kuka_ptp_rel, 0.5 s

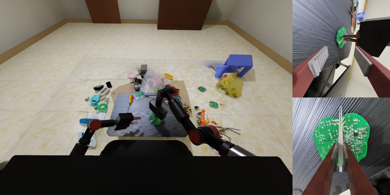R joints 143 -113 -89 -30 -15 86 70, 483 -82 25, 0 0 -100, -77 -63 0, 8. L joints -78 -100 111 -106 -36 62 -29, 423 64 88, 33 -80 -49, 18 -46 87, 49. Torso joints 131. Base. Camera 109 0 766, 61 0 -79, 0 -100 0

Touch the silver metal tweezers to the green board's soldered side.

R: PTP_REL {A1 0.00, A2 0.00, A3 0.00, A4 0.46, A5 0.00, A6 -0.34, A7 0.04}
R: GRIP(30.0)
L: GRIP(49.5)
